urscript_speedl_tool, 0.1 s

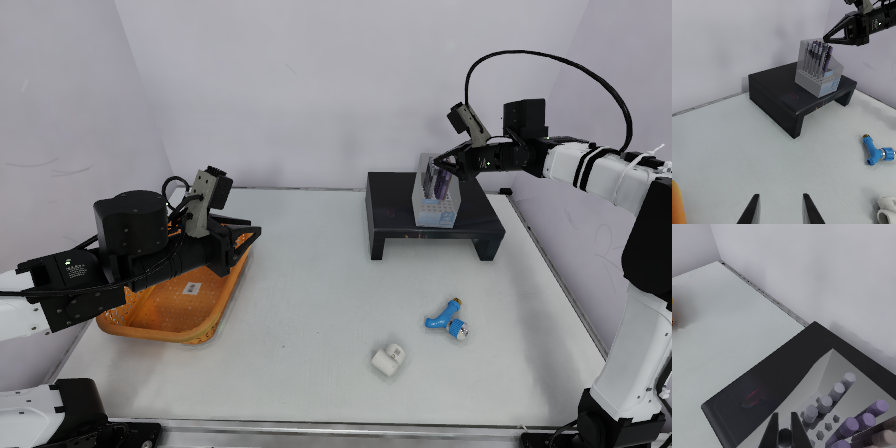R 241 398 674, -68 43 60, 67 2 74, 7. L -140 384 423, 64 26 72, 76 -8 -65, 26. Camera 668, 1 66 75, 100 -1 0

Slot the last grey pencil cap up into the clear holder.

speedl(in_tool([0.000, 0.000, 0.000, 0.00, 0.00, 0.00]), a=5) # right
rq_move(255) # right
speedl(in_tool([0.000, 0.000, 0.000, 0.00, 0.00, 0.00]), a=5) # left
rq_move(186) # left
